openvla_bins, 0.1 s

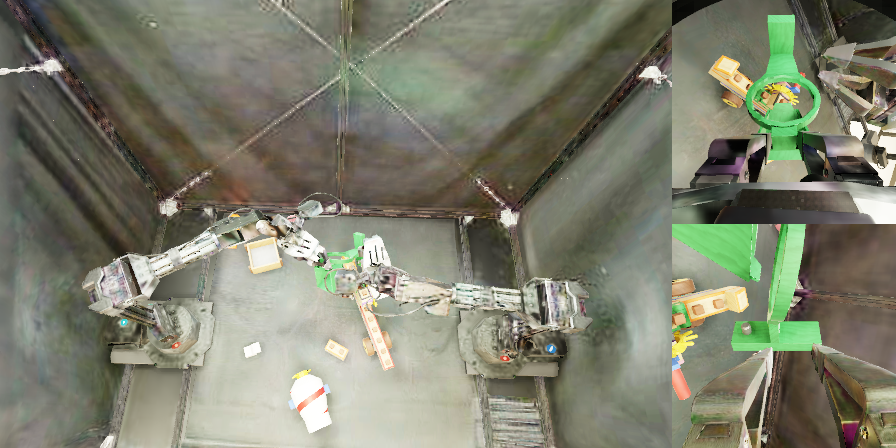R 68 81 1024, -33 -23 91, -18 -94 -30, 28. L -33 102 1021, 64 47 61, 61 17 -78, 24. Camera 1244, 2 -44 -90

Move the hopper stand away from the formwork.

128 128 128 128 128 128 128 128 128 128 128 128 128 1
